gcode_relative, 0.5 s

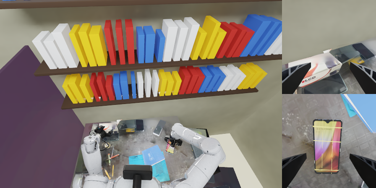R 421 -288 71, 0 0 -100, 30 95 0, 87. L 469 301 196, 79 -24 -57, -26 -96 3, 90. Camera -51 -19 1253, 67 3 -74, 5 -100 0

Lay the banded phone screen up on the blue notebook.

T1 G91 G1 X0.3 Y-1.6 Z-47.0 A0.0 B0.0 C0.0 S87.7
